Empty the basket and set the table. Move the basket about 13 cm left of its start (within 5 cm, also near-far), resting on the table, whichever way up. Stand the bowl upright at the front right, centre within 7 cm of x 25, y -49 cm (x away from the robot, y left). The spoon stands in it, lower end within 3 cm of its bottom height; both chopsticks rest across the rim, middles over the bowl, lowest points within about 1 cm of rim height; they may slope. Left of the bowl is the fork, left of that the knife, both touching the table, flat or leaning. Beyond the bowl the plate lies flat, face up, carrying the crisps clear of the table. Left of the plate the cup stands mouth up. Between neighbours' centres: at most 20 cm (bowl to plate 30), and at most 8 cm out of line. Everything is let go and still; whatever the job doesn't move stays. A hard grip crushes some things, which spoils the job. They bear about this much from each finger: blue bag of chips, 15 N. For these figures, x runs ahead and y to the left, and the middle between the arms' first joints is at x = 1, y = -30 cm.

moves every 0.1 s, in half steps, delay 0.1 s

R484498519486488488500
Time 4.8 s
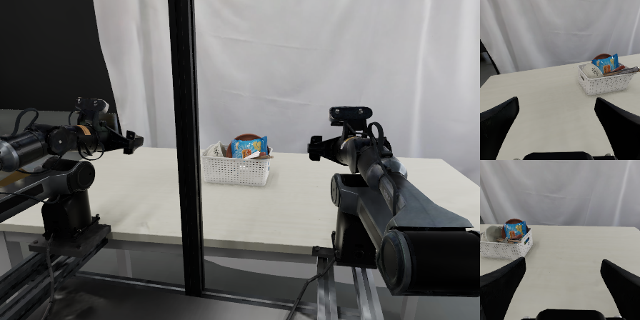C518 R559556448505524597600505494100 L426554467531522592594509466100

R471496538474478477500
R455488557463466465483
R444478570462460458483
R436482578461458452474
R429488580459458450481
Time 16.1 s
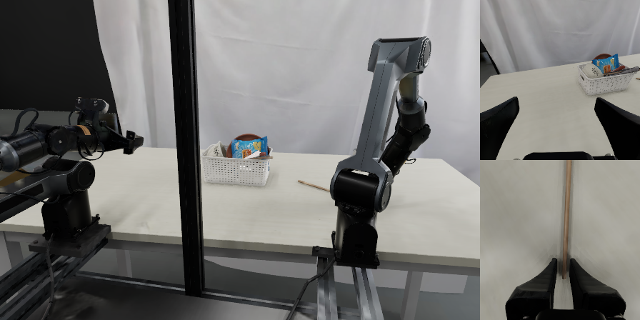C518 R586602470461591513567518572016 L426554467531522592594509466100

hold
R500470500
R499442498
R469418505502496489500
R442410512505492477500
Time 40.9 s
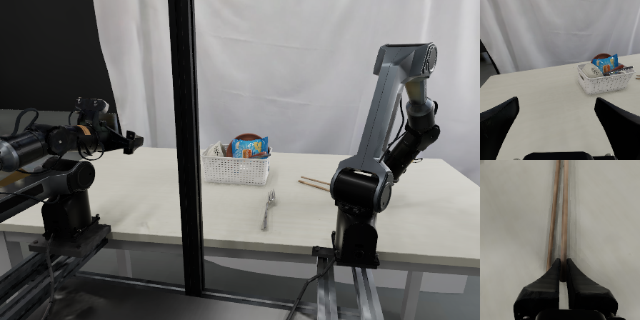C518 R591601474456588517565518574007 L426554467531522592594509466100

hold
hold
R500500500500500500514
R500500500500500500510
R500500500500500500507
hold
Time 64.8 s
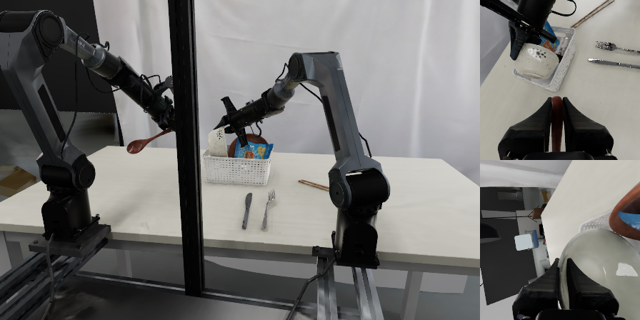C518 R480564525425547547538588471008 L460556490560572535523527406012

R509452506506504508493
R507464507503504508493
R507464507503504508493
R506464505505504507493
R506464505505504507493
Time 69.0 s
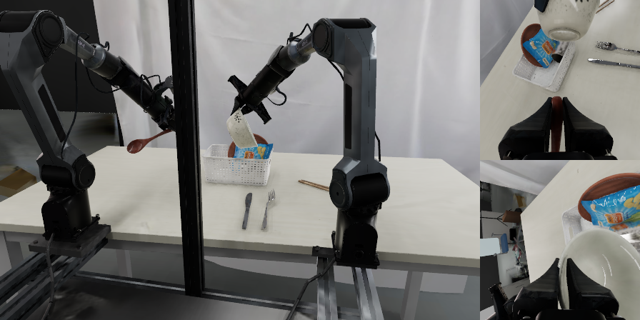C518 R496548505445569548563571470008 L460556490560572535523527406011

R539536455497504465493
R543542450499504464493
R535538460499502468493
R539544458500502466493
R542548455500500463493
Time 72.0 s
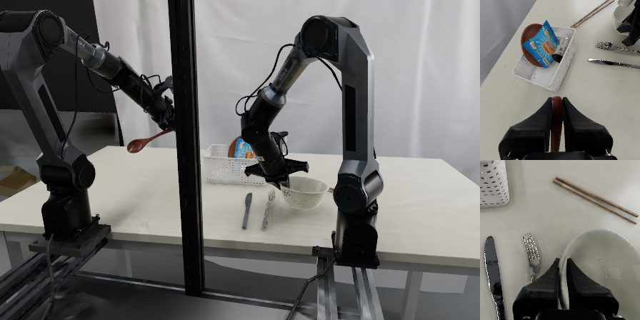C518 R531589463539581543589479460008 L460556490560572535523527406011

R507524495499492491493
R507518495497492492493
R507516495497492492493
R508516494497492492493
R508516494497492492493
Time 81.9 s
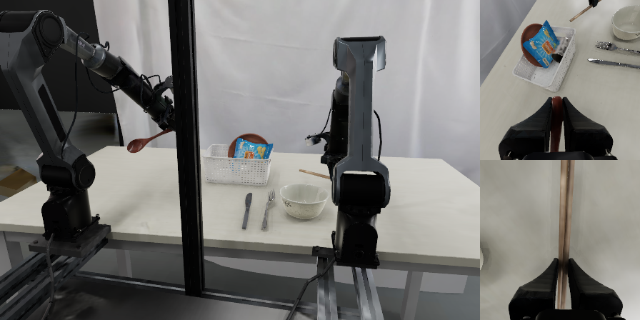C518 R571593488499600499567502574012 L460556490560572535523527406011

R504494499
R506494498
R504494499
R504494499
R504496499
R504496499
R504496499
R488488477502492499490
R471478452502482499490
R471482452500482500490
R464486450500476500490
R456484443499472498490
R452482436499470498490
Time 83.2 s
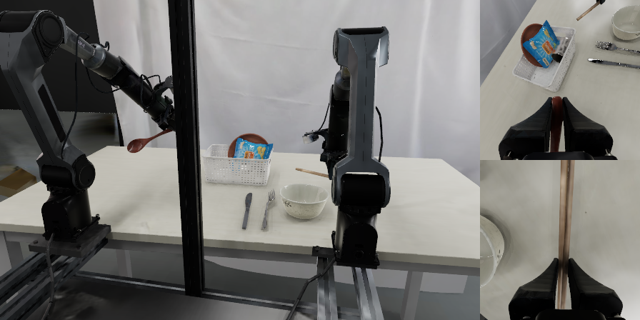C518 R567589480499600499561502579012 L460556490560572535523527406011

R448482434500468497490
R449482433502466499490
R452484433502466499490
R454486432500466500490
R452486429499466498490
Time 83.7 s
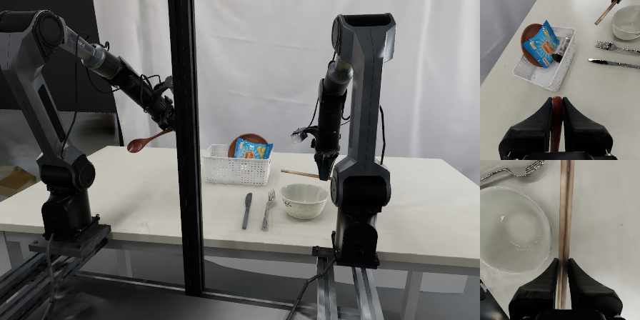C518 R557584467499600500544501590012 L460556490560572535523527406011

R455488431499468498490
R456494428499466498490
R460500430497466500490
R465502437497468500490
R477504457497478500490
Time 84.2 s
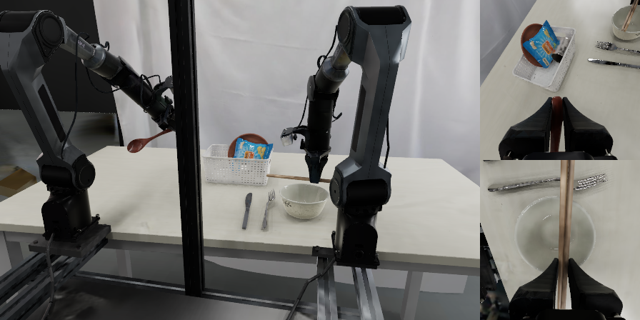C518 R548581455499600501524500597012 L460556490560572535523527406011

R484514467499482498490
R486522473499484498490
R487526475499484498490
R491520487500488500490
R494520495502492499490
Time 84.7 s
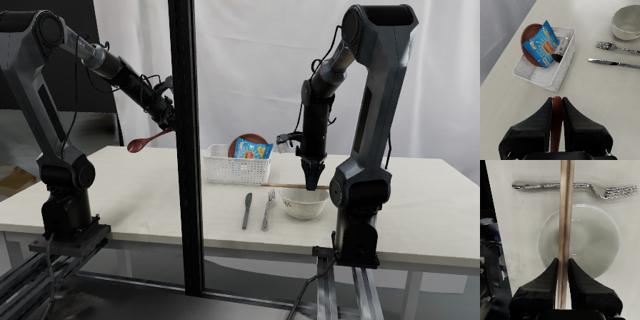C518 R545583448499600498513502599012 L460556490560572535523527406011

R497520500502494499490
R499524498
R499528498
R500528497
R499526496
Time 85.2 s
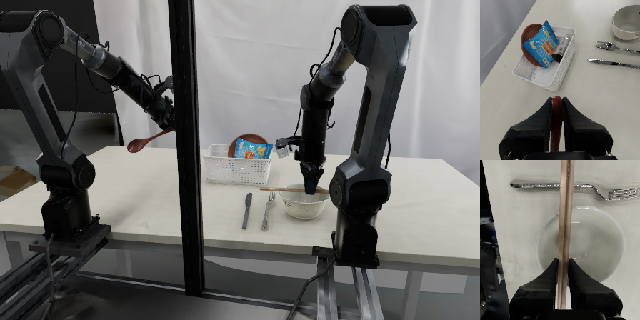C518 R544586448499600499512501599012 L460556490560572535523527406011

R499520496
R499516496
R499512498
R500510497
R500510497
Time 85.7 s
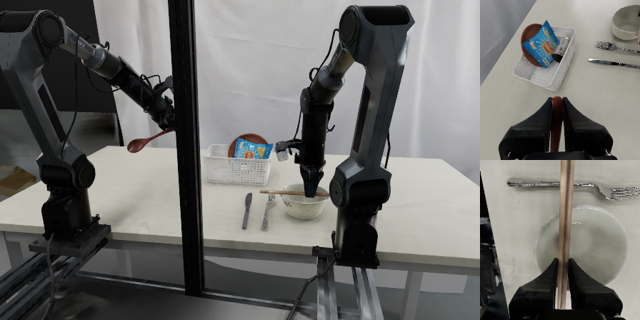C518 R544587448499600499512501599012 L460556490560572535523527406011

R498510497
R499510496
R499510496
R500510497
R500510497
R500510497
R500510497
R500510497
R500508497
R500506497
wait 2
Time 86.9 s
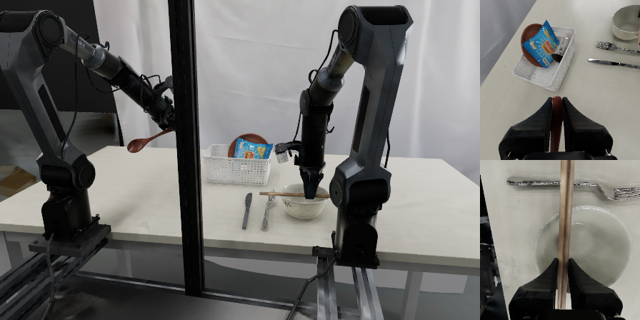C518 R544588448499600499511501599012 L460556490560572535523527406011

hold
R500502497500500500514
R499502498500500500513
R499502498500500500510
hold
hold
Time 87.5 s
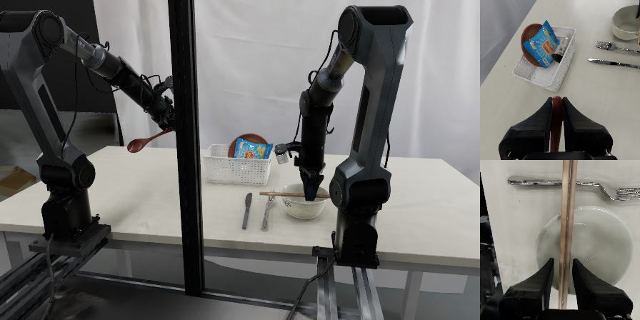C518 R544589448500600499510501599024 L460556490560572535523527406011

hold
R502470499
R502442499
R510434497506518501500
R519438496510534503500
R529454492512546503500
R537462490514550502500
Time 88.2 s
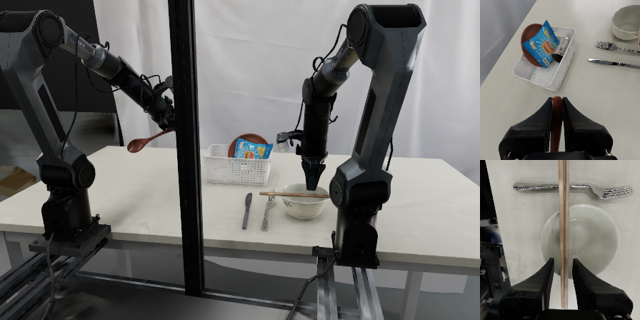C518 R544581447499600502515498599024 L460556490560572535523527406011

R542472487514552502500
R546478479511552502500
R548482478511552502505
R548484478512552503505
R551484478514552502505
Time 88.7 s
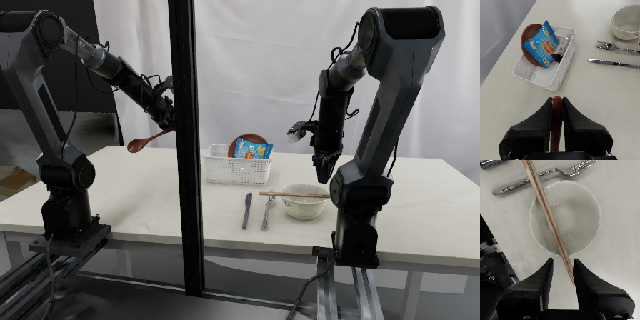C518 R553576445500599514550488586027 L460556490560572535523527406011

R551486478514552502500
R551486478514552502500
R550486477513552501500
R546488479513548501506 L530500493500502500490
R543490481511544502506 L558500485497504500490
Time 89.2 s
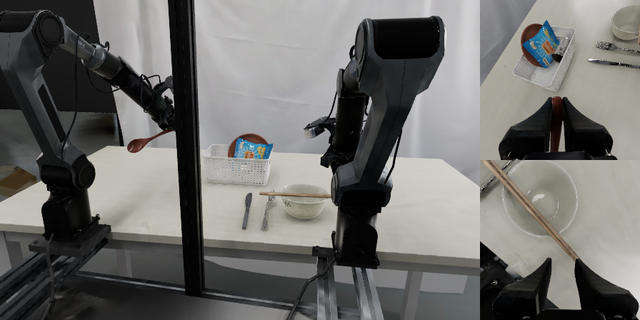C518 R563574441506597522576481562031 L460556490560572535523527406011

R537490483510536500500 L572500483496504498490
R533490484510534500500 L577498484496504498490
R531490485510532500500 L581496486496504498490
R532492487510534500500 L587496484497504500490
R525492490508526501500 L565496491
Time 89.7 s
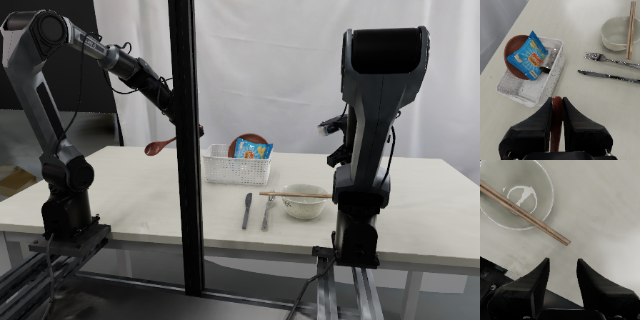C518 R569573439511596526588479543035 L473557486562572530519524405011

R525492490510526500505 L563496489499502498490
R527490490512528499505 L571496489499502498490
R530490491513532501500 L583494485498504497490
R524490495512526499500 L563494489
R524490495512526499500 L565494488498502497490
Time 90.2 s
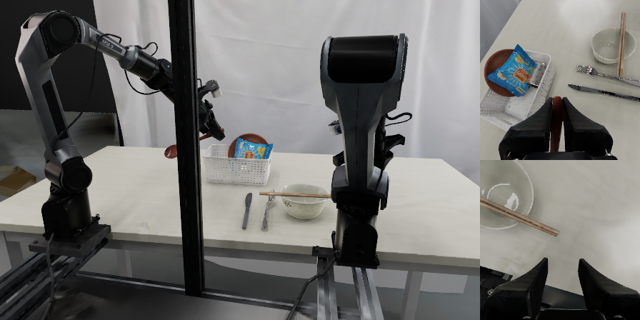C518 R575572435516595527594477524040 L489558482563574525516520403011

R526490491512528499500 L574494486499502498490
R532488489513532498500 L586494483498504497490
R524490493512526499500 L565492488
R523490494512526499505 L565494488500502497490
R527490493512528499505 L573492485500502497490
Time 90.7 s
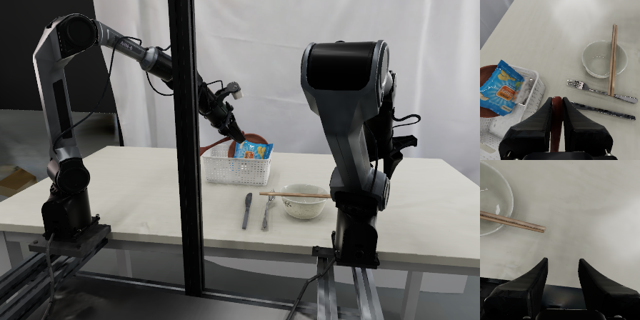C518 R579571433522593529597475507041 L503559478564574521513517402011

R530488491514532500500 L585492481499504496490
R523490494512526499500 L566492485
R523490494512526499500 L566492485499502496490
R524490493513528498500 L574492484499502496490
R532488489516532498500 L586492480499504496490
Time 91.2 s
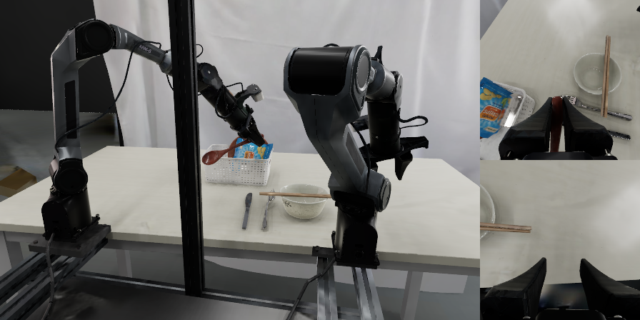C518 R584570431528591530596474490044 L517560474565574518511515402011

R524488493513526498500 L566492482
R524488493512526499505 L565494481
R524488493513528498505 L570494477499502498490
R532488489513532498500 L583494472498504497490
R525488494513526498500 L563494477
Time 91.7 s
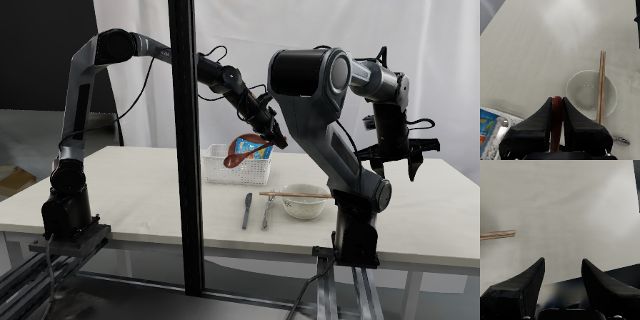C518 R589569429534590529592475471048 L532561471566574516509514401011

R524488493513526498500 L561496476
R526488491513528498500 L569496475498502497490
R531488488513532498500 L582496471
R524488493513526498500 L561496476499504498490
R525490490513526498500 L560496474499504498490
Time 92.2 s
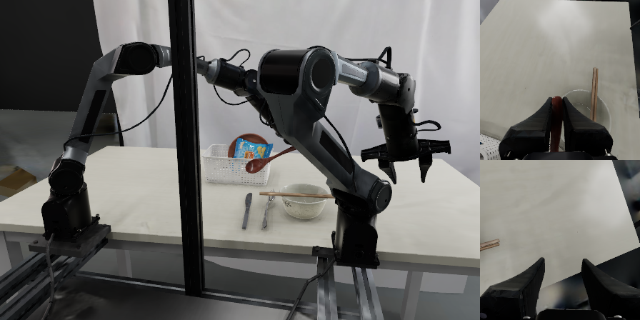C518 R593568426539588528586476456048 L545562466567573514508511401011

R526490489513528498500 L567496474
R532488487514532500500 L579498470499502496490
R524490493512526499500 L560496474
R526490491512526499500 L559500475498502497490
R531488488513530498500 L565504473
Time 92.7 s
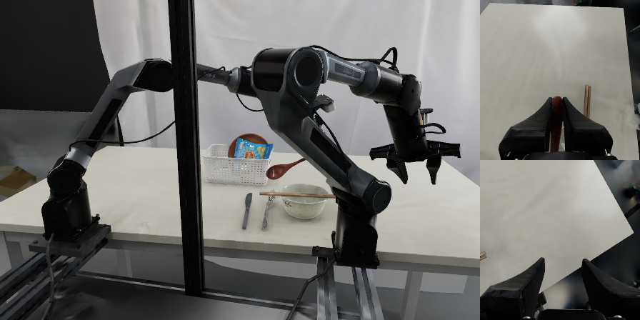C518 R598568424544586525577479440048 L559565461567573511505510401011

R537486483515534497500 L577506470499502496490
R529486489512526496500 L555504473
R531486488513528498500 L544518479
R534486486513530498500 L534526486499500498490
R537484483515532497500 L533528488
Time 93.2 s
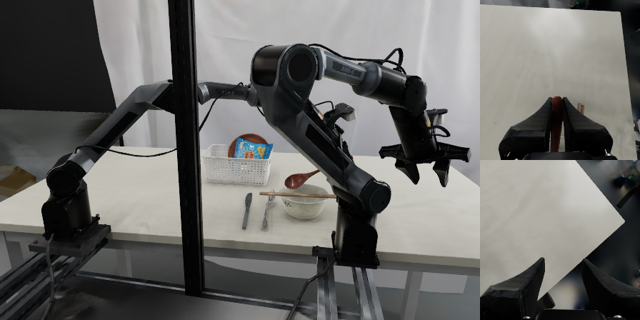C518 R602568420548585522565482426048 L571570456568573509504508400011

R530482491512524496500 L525518490
R530480493511520495500 L514512492
R528480495511518495500 L508508494
R529482492511518495500 L506506498
R525482494511518495500 L506508498504500495490
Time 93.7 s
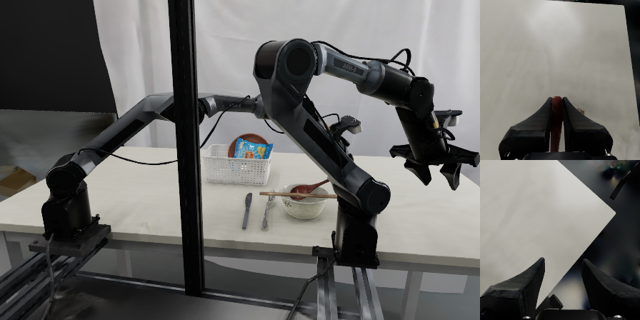C518 R606567418551584519554486417048 L574577455567574508505507400011

R524482495509516496500 L506506498504500495490
R524480495509514496500 L508506497504502495490
R524480495508514494500 L508502497504502495490
R524482495508512494500 L508502497504502495490
R520482498507510495500 L507500495
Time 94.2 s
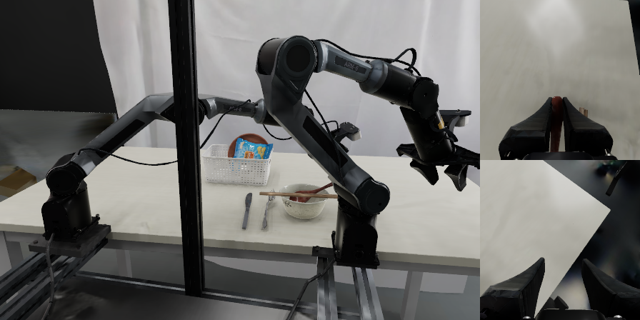C518 R609567416552583517547489413048 L574581456567573509505508400011

R518482497504508495500 L507496495
R514482500504506495500 L508490494
R513484501504506495500 L508488494
R513484501504504495500 L508486494
R513484501504502495500 L508484494
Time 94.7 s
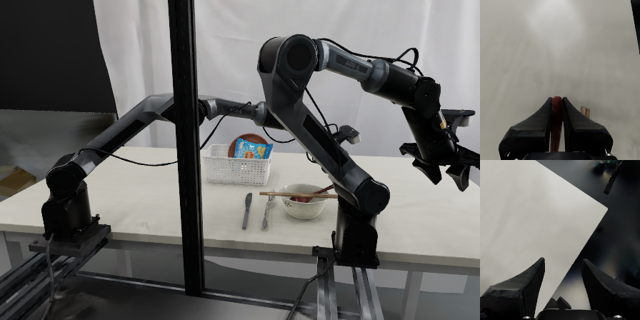C518 R609567416553583517544490411048 L573583456567573509505508400011

R511484502504502495500 L508482494
R511484502503502493500 L508482494
R511484502504502495500 L508482494
R511484502504502495500 L508482494
R511486502504502495500 L507484495
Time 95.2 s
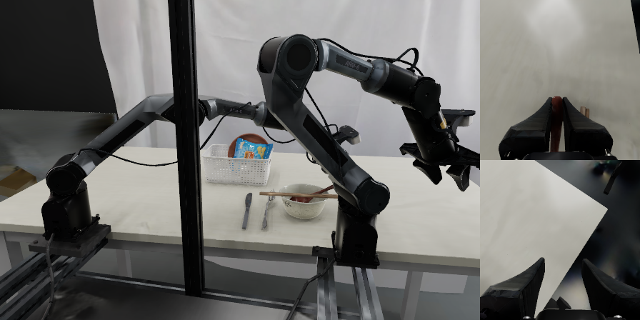C518 R610567416553583517544490411048 L574583455567573509505508400011

R511486502502502496500 L506484498
R511486502502502496500 L504486499
R511486502504502495500 L503488500
R511484502504502495500 L503488500
R511484502504502495500 L503488500
R511484502504504495500 L503488500
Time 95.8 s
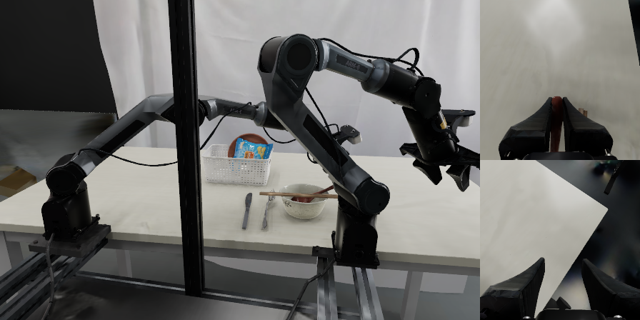C518 R610567416553583517545490411048 L574583455568573509504508400011

R510484500504504495500 L503490500
R511484502504504495500 L503490500
R511484502504502495500 L500492500
R511484502504502495500 L500492500
R511484502504502495500 L500492500
R511484502504502495500 L500492500
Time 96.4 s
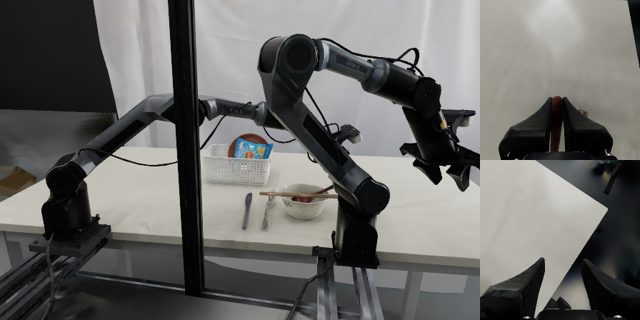C518 R610567416553583517545490411048 L574582455568572509505508400011

R511484502504502495500 L500494500
R511484502504504495500 L500494500
R510484500502504496500 L500492500
R510484500501504494500 L500492500
R510484500503502493500 L500494500
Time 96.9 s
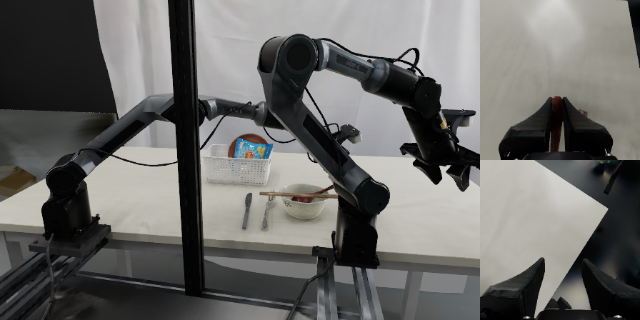C518 R610567416553583517544490411048 L574582455568572509505508400011

R511484502504502495500 L500494500
R511484502 L500494500
R510484503504502495500 L500492500
R511484502504502495500 L500494500
R511484502504502495500 L500494500
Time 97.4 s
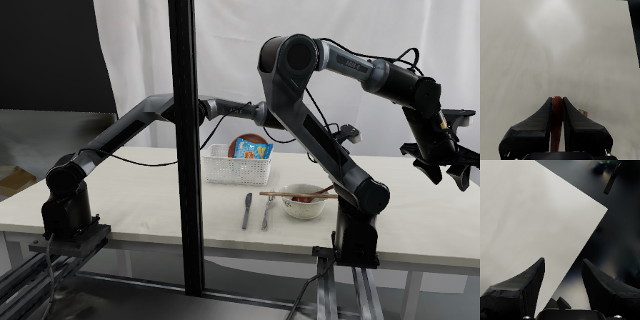C518 R610567416553583517544490411048 L574582455568572509505508400011

R511484502502502496500 L500494500499500498518
R511486502502502496500 L500494500499500498518
R510486500504502495500 L500494500499500498514
R508486501504502495500 L498494501
R510486500502502496500 L498494501
